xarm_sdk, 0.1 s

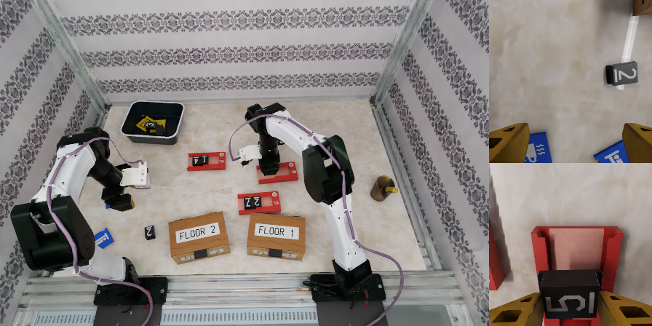R 377 -102 58, -3 -2 -100, 99 11 -4, 33. L 246 313 124, -1 -23 -97, -99 -12 4, 61. Camera -167 -41 893, 56 2 -83, -1 -100 -3
right.set_servo_cartesian([376.5, -102.2, 57.6, -178.0, 0.9, 96.2])
right.set_gripper_position(306)
left.set_servo_cartesian([246.1, 313.1, 124.1, 177.9, -13.2, -82.8])
left.set_gripper_position(561)

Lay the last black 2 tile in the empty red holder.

right.set_servo_cartesian([368.7, -123.9, 97.0, -179.1, 0.5, 97.2])
right.set_gripper_position(242)
left.set_servo_cartesian([209.3, 311.2, 121.5, 180.8, -18.6, -81.1])
left.set_gripper_position(563)
